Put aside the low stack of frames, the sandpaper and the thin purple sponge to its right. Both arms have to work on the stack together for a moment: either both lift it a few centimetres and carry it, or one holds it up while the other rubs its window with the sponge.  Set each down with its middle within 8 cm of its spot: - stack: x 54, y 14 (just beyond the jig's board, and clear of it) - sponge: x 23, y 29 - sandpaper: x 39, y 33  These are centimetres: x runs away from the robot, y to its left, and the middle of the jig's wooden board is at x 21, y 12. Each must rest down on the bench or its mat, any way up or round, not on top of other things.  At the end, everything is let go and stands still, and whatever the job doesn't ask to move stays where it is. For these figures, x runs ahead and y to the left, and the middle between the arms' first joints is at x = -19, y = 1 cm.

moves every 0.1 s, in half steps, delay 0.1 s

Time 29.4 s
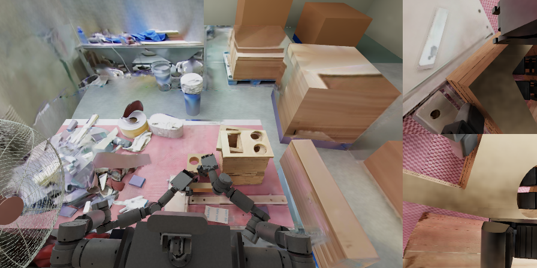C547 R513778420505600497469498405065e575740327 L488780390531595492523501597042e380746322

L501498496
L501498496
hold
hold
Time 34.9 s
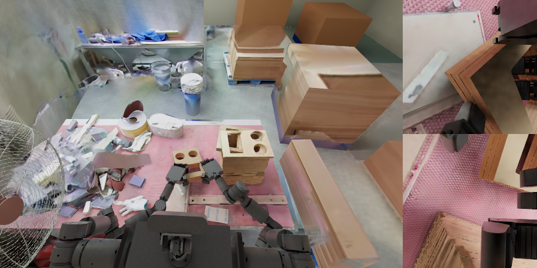C547 R513768405496600503491503400080e591749317 L475782406531595495487509599039e391750315

R500500500 L500500500500500500490
R500500500 L500500500500500500490
R501498496 L497504507500500500472
L497500507500500502471
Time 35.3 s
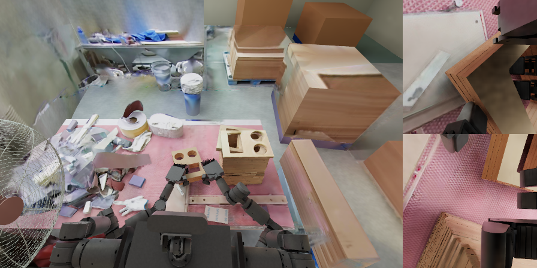C547 R514768404496600504490503401080e592750315 L474783408531595495487510599038e391750315

L498500502500500502472
hold
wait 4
R506502489 L494498511
R513502480502502502500 L491498520500496502490
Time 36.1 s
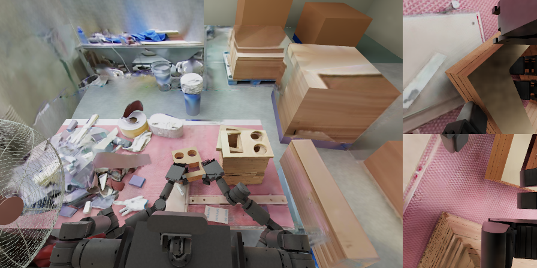C547 R515768403495600503490503401080e592750315 L474783409531595495487509599038e392750316

R514502475 L490496524
R514502475 L490496526503498504490
R516502475500502502500 L488496526
R516502475e504518465 L488496526503498504490
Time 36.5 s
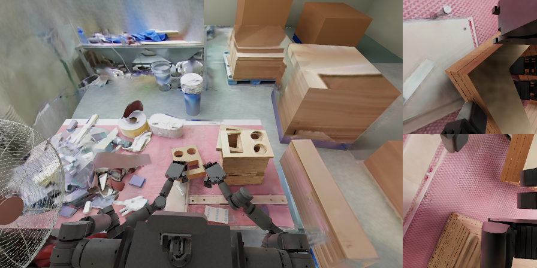C547 R518768397494600504488504401080e594753309 L472782414530595496485509599038e392749318

R510502486 L493498515
R506500487501502504500 L491500516500498502490
R509498482501504504500 L488502524
R511502480500504502500 L485502529498498502490
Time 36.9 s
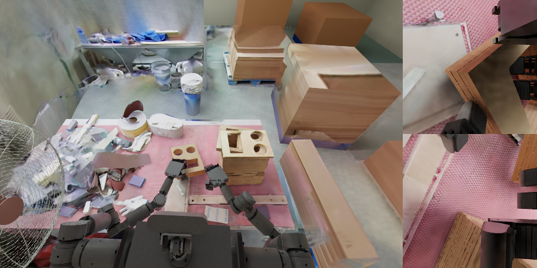C547 R520768394492600505487504401080e595756303 L471782418530595496484509598038e393747320

R511502480500504502500 L484502527
R513500480500504502500 L484502527498498500490
R513500480501504504500 L486504527
R511500482 L486502525498498502490
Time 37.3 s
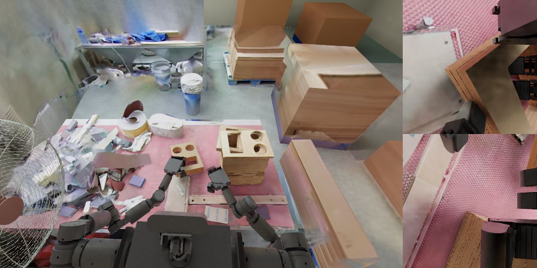C547 R522768390491599505484504401080e595758298 L469782422531595495484510598038e393745323

R511500480500504502500 L484502525
R511500480500506502500e487512462 L486502527498498502490
R511502480e487512460 L484504527
R508500478501504504500 L484502527498498502490
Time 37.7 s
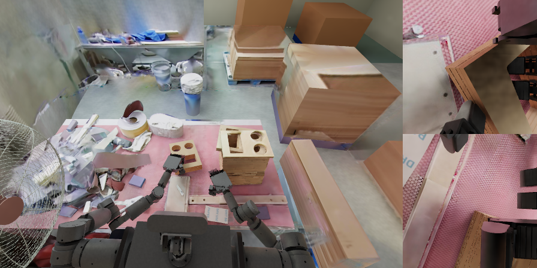C547 R524769386490599506481504402080e594760292 L466783428530595494482512598039e393743326

R511500480501504504500 L484502527
R513500480500504502500 L486502527498498500490
R511500482500504502500 L486502525
R504502489 L485510519492498503490
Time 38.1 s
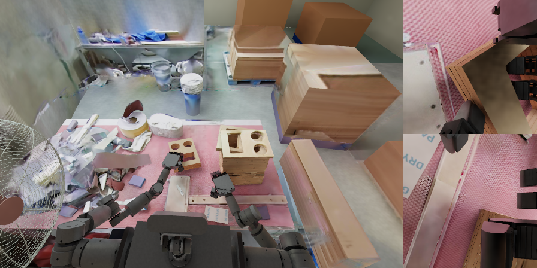C547 R527768382488599507478504403080e593761285 L463784433530595493481513597039e394740330

L486518515487500504490
L491516510488500500490
L495518505
L496524503
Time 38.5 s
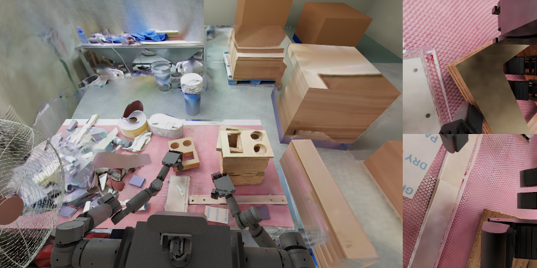C547 R527769381488599507477504403080e593762283 L462786435529595486482519596042e396738332

L496522503500500502468
L496514503502500502467
L496504503502500502510
L497496505500500502510
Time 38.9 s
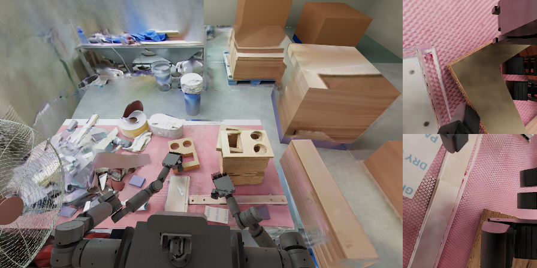C547 R527769381488599507477504403080e593762283 L462791435529595486482519596045e396737333

Re492502491 L496484503500500502518
Re490502490 L496474503500500502518
L498472502
L500480498
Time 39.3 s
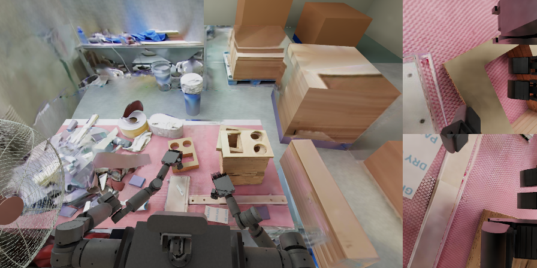C547 R527769381488599507478504403080e592762282 L461785437528595488481518597050e396737332

L500484498
L500482498
L500484498
L500486498
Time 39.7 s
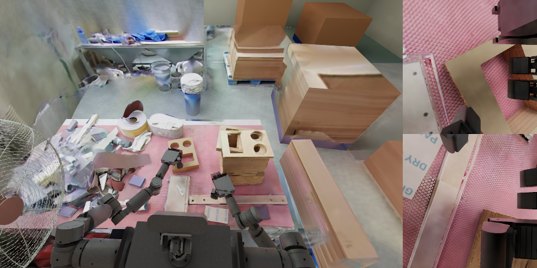C547 R527769381488599507478504403080e592762282 L461781436528595487481518596050e396738331

L500486498
L500488498
L500490498
L498492498
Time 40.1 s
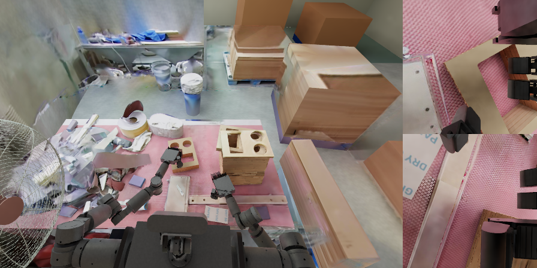C547 R527769381488599507478504403080e592762282 L461778436528595487481519596050e395739331

L498492498
L498492500
L500494500
L500494500
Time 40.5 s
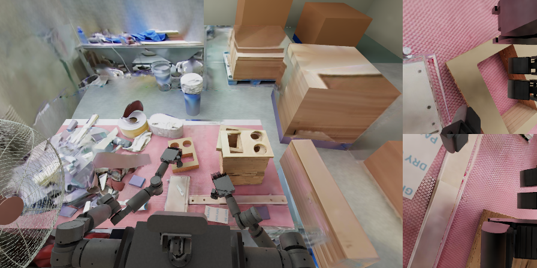C547 R527769381488599507478504403080e592762282 L461777436528595487481519596050e395739331

L498494498
L498494498
hold
L500498500
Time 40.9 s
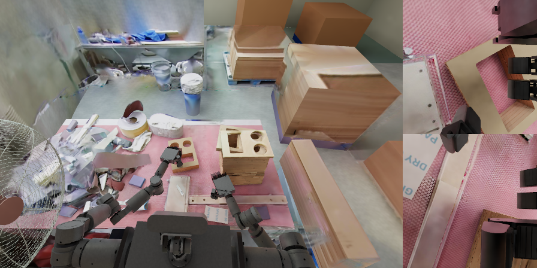C547 R527769381488599507478504403080e592762282 L461775436528595487481519596050e394738331

L500496500
L498496500
L498498500
L498498498
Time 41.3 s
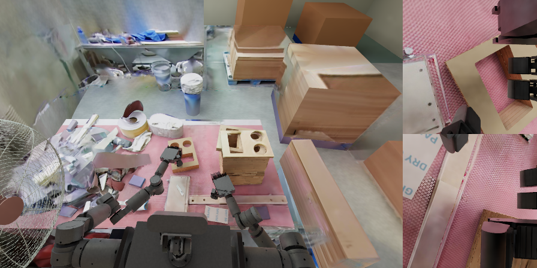C547 R527769381488599507478504403080e592762282 L461774436528595487481519596050e394738332

Re493502493 L498496498
Re492502491 L498496500
L500496500
hold
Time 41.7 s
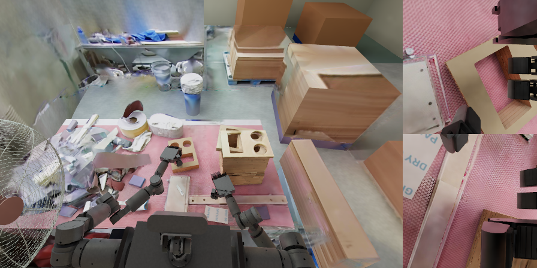C547 R527769381488599507478504403080e591762281 L461773436528595487481519596050e394738332

L498498500
hold
hold
hold
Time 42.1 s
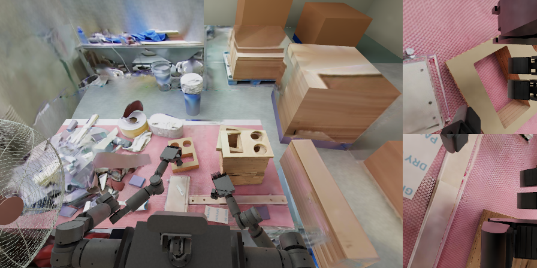C547 R527769381488599507478504403080e591762280 L461773436528595487481519596050e393738332

hold
R499504494e499500492
R498514476496496501500e495502472
R494528450490492500500e489502447
R492536430488492500500e481500424
